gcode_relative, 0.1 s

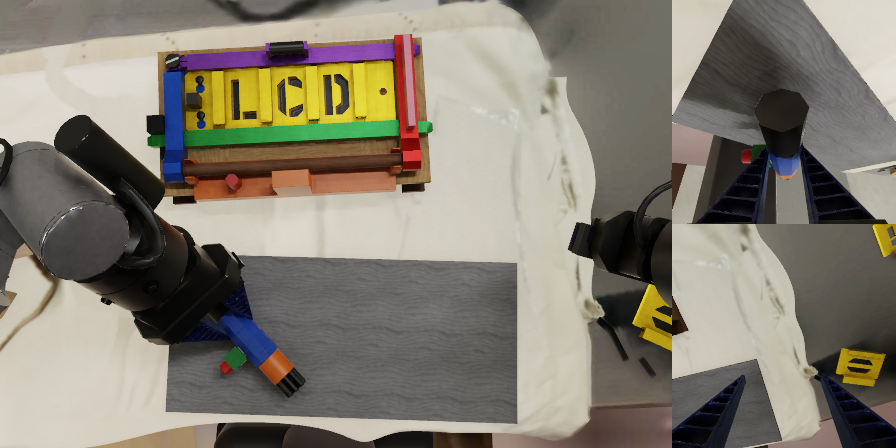R 339 -302 143, 20 -6 -98, -26 -97 0, 77. L 255 100 42, -35 -37 -86, 69 -73 3, 32. Camera 304 1 749, 10 -3 -100, 0 -100 3

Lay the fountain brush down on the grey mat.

T1 G91 G1 X0.0 Y0.0 Z0.0 A0.0 B0.0 C0.0 S77.7
T2 G91 G1 X-0.2 Y0.2 Z-3.9 A0.1 B0.2 C-0.1 S0.0
